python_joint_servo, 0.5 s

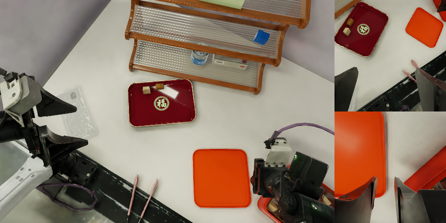R joints 9 82 51 -39 -9 -22, 272 -253 72, 32 20 -93, 51 -86 -1, 25. L joints -2 35 69 -68 35 5, 135 213 319, 71 -56 -44, -50 -83 24, 86. Camera 150 -2 761, 23 14 -96, 51 -86 0
right.servo_j([0.160, 1.432, 0.891, -0.683, -0.148, -0.377])
right.gripper.move(0.025)
left.servo_j([-0.031, 0.612, 1.204, -1.180, 0.612, 0.091])
left.gripper.move(0.086)

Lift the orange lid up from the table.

right.servo_j([0.171, 1.437, 0.886, -0.646, -0.149, -0.367])
right.gripper.move(0.024)
